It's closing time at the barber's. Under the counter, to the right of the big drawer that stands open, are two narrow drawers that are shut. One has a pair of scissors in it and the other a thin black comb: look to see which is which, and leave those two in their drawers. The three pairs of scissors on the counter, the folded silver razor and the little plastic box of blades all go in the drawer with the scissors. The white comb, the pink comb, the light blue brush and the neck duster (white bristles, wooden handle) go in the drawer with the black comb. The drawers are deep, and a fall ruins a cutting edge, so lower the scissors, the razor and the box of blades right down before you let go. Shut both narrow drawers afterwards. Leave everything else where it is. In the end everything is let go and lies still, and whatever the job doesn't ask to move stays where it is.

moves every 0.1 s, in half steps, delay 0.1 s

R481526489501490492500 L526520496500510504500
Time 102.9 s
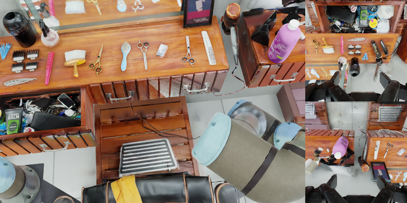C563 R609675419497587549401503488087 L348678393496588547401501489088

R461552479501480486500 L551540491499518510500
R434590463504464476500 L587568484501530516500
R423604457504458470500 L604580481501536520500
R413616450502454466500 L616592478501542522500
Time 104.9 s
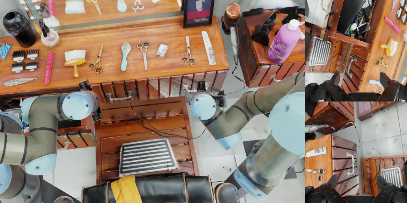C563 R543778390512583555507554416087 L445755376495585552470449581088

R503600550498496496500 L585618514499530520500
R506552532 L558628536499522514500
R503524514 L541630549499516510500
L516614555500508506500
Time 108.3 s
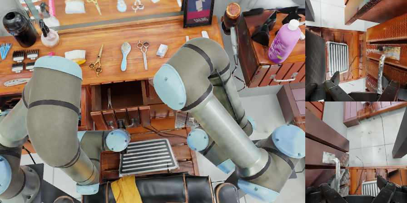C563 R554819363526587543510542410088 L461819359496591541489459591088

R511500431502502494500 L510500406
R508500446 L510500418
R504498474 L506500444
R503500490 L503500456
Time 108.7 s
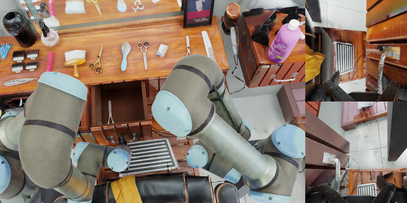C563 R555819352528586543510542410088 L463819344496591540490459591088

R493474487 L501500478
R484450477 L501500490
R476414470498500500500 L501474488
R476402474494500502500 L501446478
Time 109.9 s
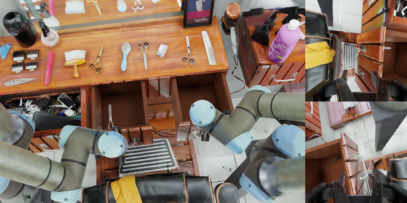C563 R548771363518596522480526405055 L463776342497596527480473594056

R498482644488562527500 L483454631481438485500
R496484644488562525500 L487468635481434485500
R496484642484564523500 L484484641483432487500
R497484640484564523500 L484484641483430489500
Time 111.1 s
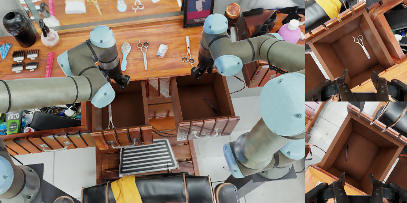C563 R547765408500600500420500440055 L456766398500600500408500540056

hold
R508502533500508500500 L516502529500492500477
R514504567500516500500 L532504560500482500477
R522504618502528500500 L555506602500470500477
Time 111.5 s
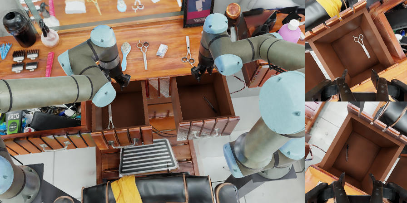C563 R548766413500600500417499444055 L459766403500600500407500536041

R527504638500534500500 L564506621500464500491
R532504654500538500500 L573506635500460500500
R532504652500536500500 L571508635500460502500
R530504652500536500500 L571508633500460502500
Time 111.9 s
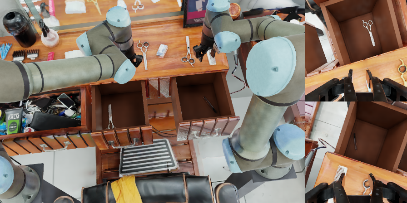C563 R553766439500600500407499463055 L471767425500600500401500513033

R528504652500536500500 L571508633500460500500
R525504632500532500500 L560506614500466500500
R521504610500526500500 L552506596498472500500
R512502559500514500500 L527506552498484500500
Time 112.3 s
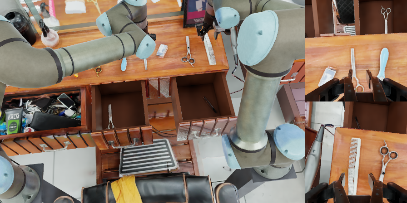C563 R557767463499600500402499483055 L483767447500600500400500491033

R504502526500506500500 L510504523500492500500
L498504500
hold
hold
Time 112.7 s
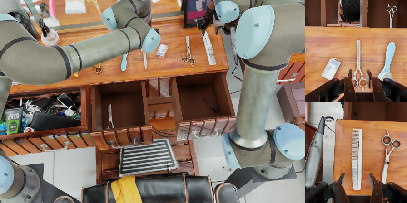C563 R558767466499600500401499485055 L484768449500600500401500488033

hold
R500528498 L500528496
R498556494 L498556494
R499578488 L499578492
R497578488 L499580492
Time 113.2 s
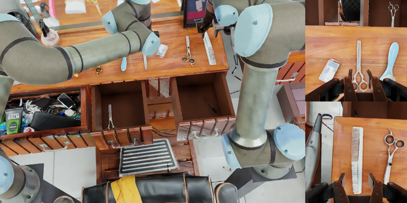C563 R558775466499600500401499485055 L484775449500600500401500488033

R499552492 L498554494
R498528496 L498530496
R500506500 L500508500
R500504498 L500506500
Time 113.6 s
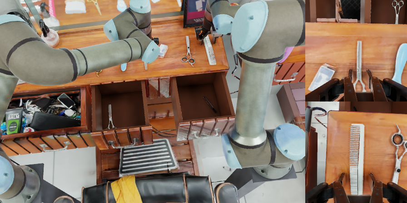C563 R558782465499600500401499485055 L484782448500600500401500488033

L500504500
hold
L500502500500500500485
L500502502500500500485
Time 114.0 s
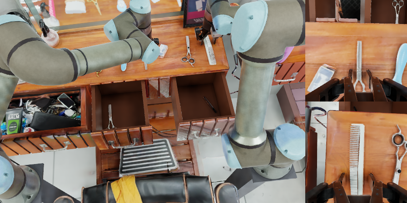C563 R558782465499600500401499485055 L484782448500600500401500488032

R500500500500502498478 L500502500500500500470
R500500502500502498478 L500502500498500500484
R500500502500500500465 L498500500500500500484
R500500500500500500481 L498500500500500500490
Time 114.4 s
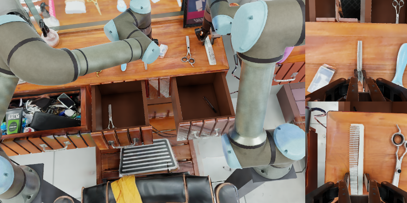C563 R558782465500600500401500486032 L484782448500600500401500488011

R500502500500500500483 L498480500500500500490
R500502500500500500488 L500458500500500500490
R500480500500500500472 L502428500
R500460500500500500472 L502412500
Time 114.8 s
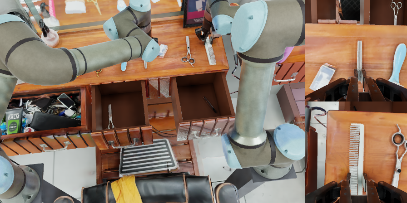C563 R558782465500600500401500485028 L484777448500600500401500488011

R500428500500502500472 L502416500
R500412502 L502428500
R500414502 L502460500
R500428502 L500480500
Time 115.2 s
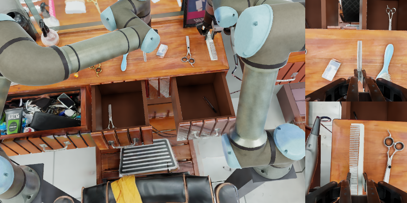C563 R558768464500600499401499486028 L484764448500600500401500488011

R500460502
R500480502
R500496502
hold
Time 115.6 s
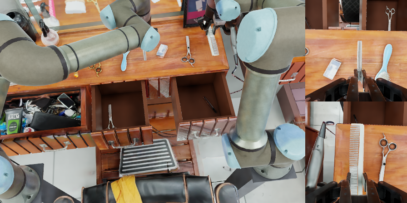C563 R558764464499600499401499486028 L484764448500600500401500488011

hold
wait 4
R496502466500492500490 L486500467500506500490
R493502431500484500490 L472502434500512500490
R488504383500472500490 L455502389500520500490
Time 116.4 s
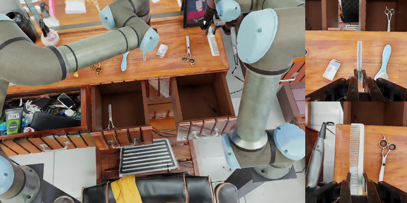C563 R557763459500600500402500482028 L482764443500600500400500491011

R485502363500468500490 L449502370500522500490
R484504345500464500490 L442500354500526500490
R482504344500464500490 L440500354500526500490
R482504344500464500490 L440500354500526500490
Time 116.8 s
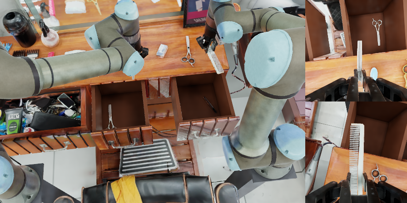C563 R554764433500600500408500462028 L472764418500600500400500506011

R482504346500464500490 L440502354500524500490
R485522363500468500490 L445516364500522500490
R488542381500472500490 L450530376500522500490
R493574429500484500490 L469564422500514500490
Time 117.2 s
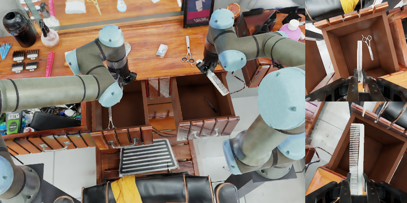C563 R552767408500600500417500444028 L461767393500600500402500520011

R496594466500492500490 L485588459500508500490
R500618494 L499614492
R500628494 L498624494
R500642496 L500640498
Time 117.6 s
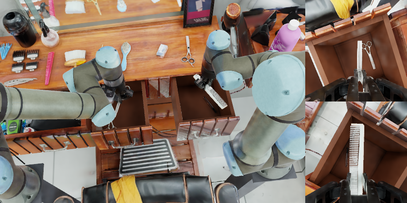C563 R551786405499600501419500441028 L459785388500600500403500523011

R500652496 L498654498
R502658494 L500662500
R502658494 L498662498
R502636494 L498638498
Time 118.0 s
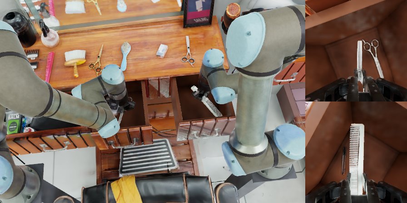C563 R551813405499600501419500441028 L459813388500600500403500524011

R500614496 L500616498
R500568496 L502570500
R500542496 L500542500
R500516496 L500514500
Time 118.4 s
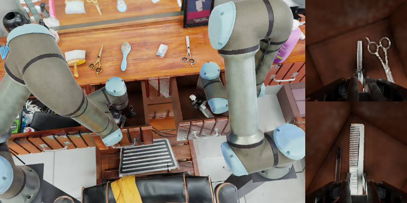C563 R551828404500600500419500441028 L459828388500600500403500524011

R500514498 L500510500
R500506498 L502506500
R502504498 L502506500
R502502496498500500514 L502504500
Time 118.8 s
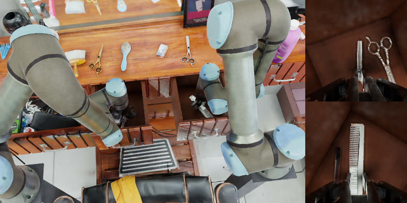C563 R551829405500600500419500441028 L459829388500600500403500524011

R502502496498500500511
R500468496498500500511 L502502500500500500514
R500432500 L500500500500500500512
R500384500 L500470500500500500512
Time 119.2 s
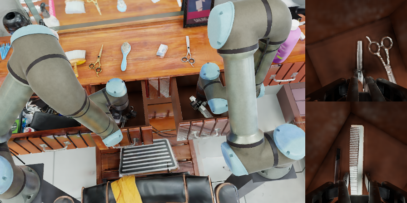C563 R551824404500600500419500441039 L459829388500600500403500524018

R500364498 L500438500
R500348500 L500392500
R500348500 L500370500
R500348500 L500354500
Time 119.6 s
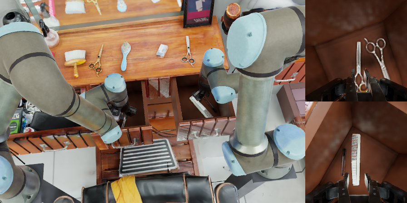C563 R551799404500600499419499441039 L459813388500600500403500524023

R498346502 L498354500
R492356526502508500500 L498354500
R485364549502514500500 L500352502
R472412594500528500492 L495358518
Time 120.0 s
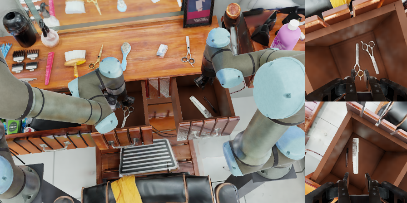C563 R550772408500600500417500444039 L459787388500600500403500524023

R464450622500538500492 L486362531
R458492644498546500493 L467400572500496500512
R458500642500546500500 L453432601500494500512
R458508644498544500500 L441476628500492500512
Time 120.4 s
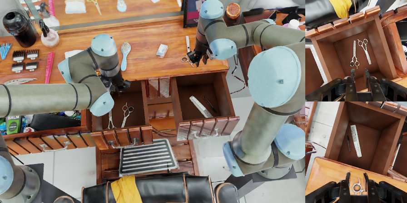C563 R543766432500600500406500467031 L454768399500600500402500522033

R458508644500544500500 L439492630500492500500
R464508624498538500500 L437506632498492500500
R469508600500532500500 L437506630498492500500
R482506553498518498500 L437506630500494500500
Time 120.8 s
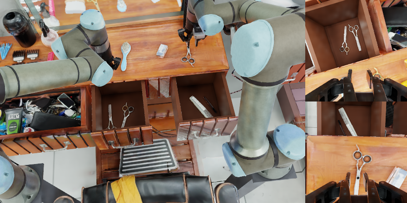C563 R536767455500600500400500491031 L443767423500600500401500517035

R493504522500508500500 L439506630500494500500
L446506613500494500500
L456506593
L475504546
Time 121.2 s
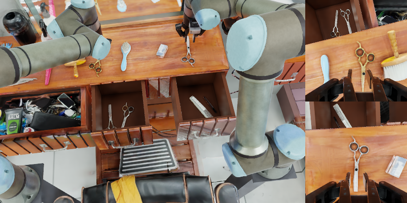C563 R535767458500600500400500495031 L434768443500600500401500513035

L491500521
L498500498
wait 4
L500526498
L498554494
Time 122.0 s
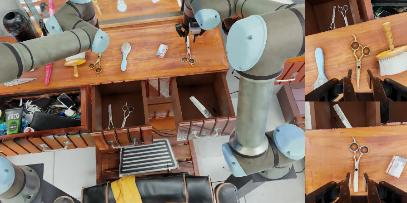C563 R535767458500600500400500495031 L432768446500600500401500513035

L499576492
L497578490
L498552494
L498528496
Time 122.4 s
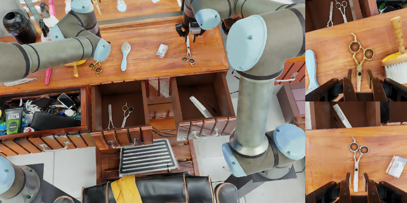C563 R535767458500600500400500495031 L432781444500600500401500513035

L500506500
L500506500
L500504500
hold
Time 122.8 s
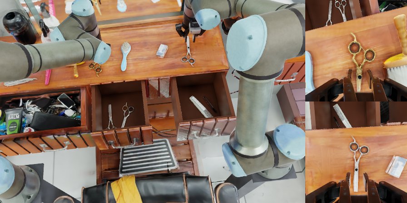C563 R535767458500600500400500495031 L432782444500600500401500513035

L500502500500498500485
L500502502500498500485
L500500500500498500470
L500500500500500500484
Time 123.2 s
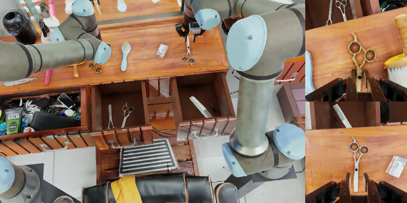C563 R535767458500600500400500495031 L432782445500600500401500512020

L500500500500500500482
L500500500500500500490
L500480500500500500489
L500458500500500500489
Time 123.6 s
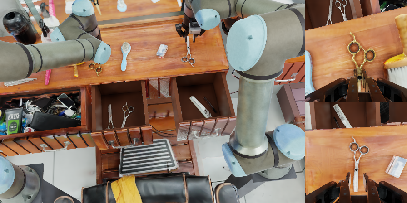C563 R535767458500600500400500495031 L432782444500600500401500512012

L500430502
L500416502
L500420502
L500432500
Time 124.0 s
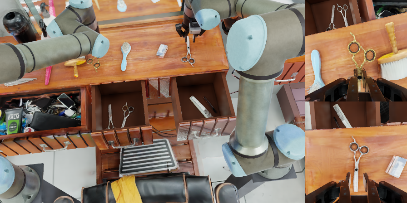C563 R535767458500600500400500495031 L432768444500600500401500512012

L500464500
L502482502
L502498502
hold
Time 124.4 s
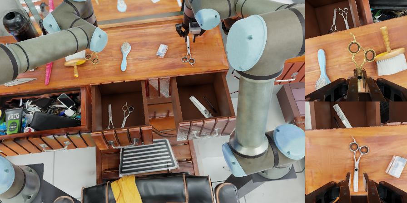C563 R535767458500600500400500495031 L432764445500600500401500512012

hold
hold
L512502469500496500490
L522502437500492500490
L539502392500488500490
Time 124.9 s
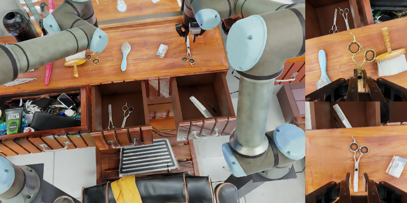C563 R535767458500600500400500495031 L434764440500600499401500510012

L547500375500484500490
L552500359500484500490
L552500359502482500490
L552500359502484500490
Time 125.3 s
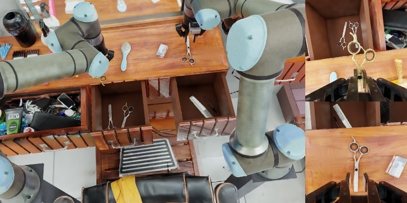C563 R535767458500600500400500495031 L442765416500600499400500501012

L552500359502482500490
L546518377500484500490
L539538394500486500490
L522572437500492500490
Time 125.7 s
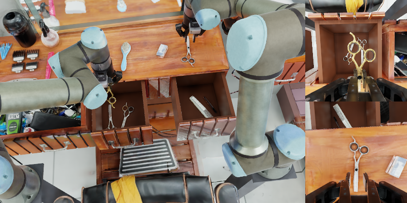C563 R535767458500600500400500495031 L451768393500600500400500490012

L510590469
L500612496
L500620498
R500528496 L498636498
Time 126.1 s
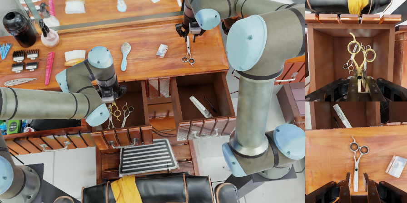C563 R535767458500600500400500495031 L452786389500600500401500489012

R498554494 L498644498
R499578490 L498650500
R497578488498502498500 L500650500
R499554490 L500630500
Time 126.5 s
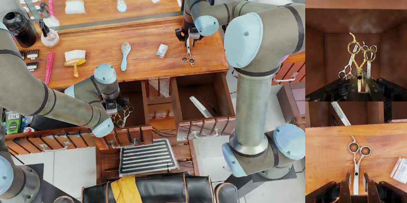C563 R535778456500600500400500495031 L452812389500600500401500489012

R498530496 L500608500
R500510500 L500564500
R500508500 L500536500
R500504500 L502512500
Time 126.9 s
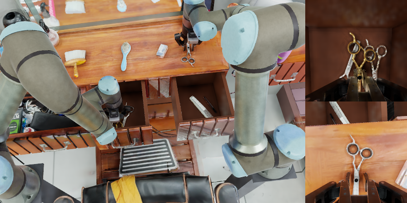C563 R535781456500600500400500496031 L452827389500600500401500489012

R500504498 L502508500
R500502500500500500488 L502504500
R500502500500500500488 L502502502
R500502500500500500474
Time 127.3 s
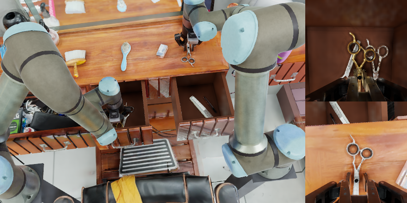C563 R535782456500600500400500496019 L452828389500600500401500489012

R500500500500500500485
R500500500500500500483 L500500500500500500514
R500500500500500500488 L500500500500500500513
R498468500500500500487 L500468500500500500513
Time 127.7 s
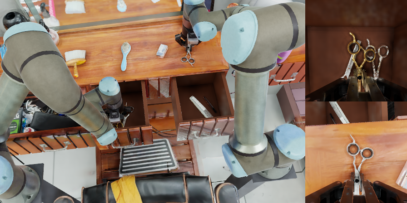C563 R535782456500600500400500496013 L452828389500600500401500489019

R498436498500498500487 L500434500500500500505
R472404476502494500490 L498386500
R447400456502488500490 L498366500
R413432428502480500490 L498350500
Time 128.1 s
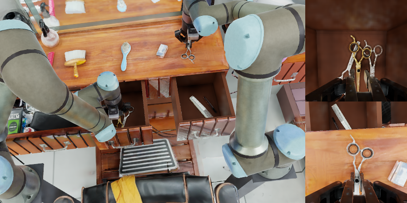C563 R531769452500600500400500492013 L452812389500600500401500489024

R399468417500476500490 L500348500
R388500404500474502490 L498348500
R390504404500474502490 L500348502
R388508402500474502490 L473358508500512500500
